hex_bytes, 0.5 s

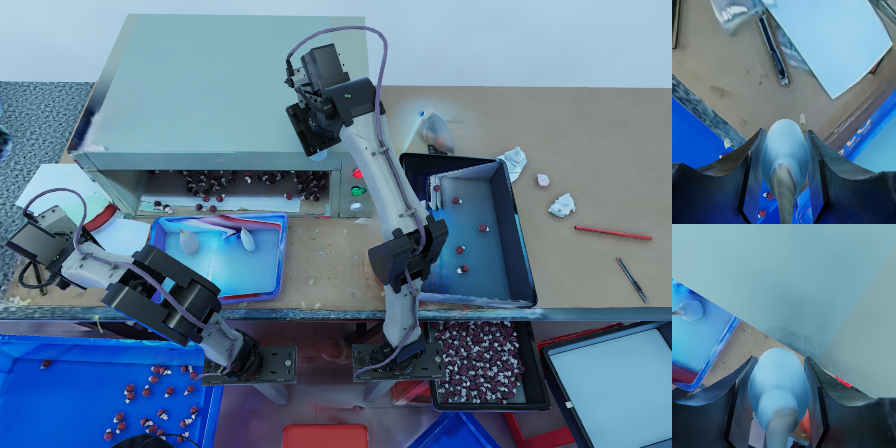R -33 617 549, -33 79 52, 85 0 53, 38. L -535 802 355, -46 72 52, 75 -1 67, 32. Camera 926, 2 87 50, 100 -2 0

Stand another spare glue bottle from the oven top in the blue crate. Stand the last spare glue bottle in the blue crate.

49636BA6B7F98077F2FFF7BA89C7B578D7FD87BFFF
